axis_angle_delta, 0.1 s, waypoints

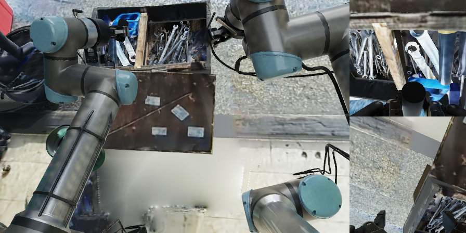R 433 -203 416, 34 0 -94, -2 100 0, 88. L 617 82 359, 49 -39 -78, 42 89 -19, 34. Camera 4 -7 1064, 38 1 -93, -28 -95 -13

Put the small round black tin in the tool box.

right position: 0.1 -0.1 0.0; rotation: 0.57 -0.14 -0.81 0.4
left position: 0.0 0.0 -1.5; rotation: 0.27 0.63 -0.73 0.8; gripper: 0.0
